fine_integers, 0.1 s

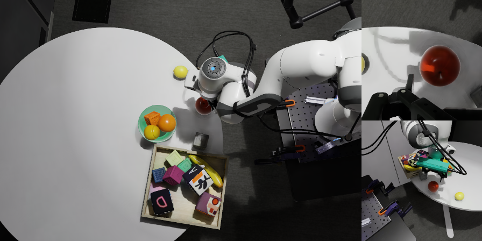R 476 -151 119, -1 -1 -100, -38 93 0, 89. Camera 629 231 1488, -3 -22 -97, -99 13 0
47645,-15096,11878,6031,-30687,106,8887

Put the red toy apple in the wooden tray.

48252,-15159,11972,6210,-30826,-38,8887
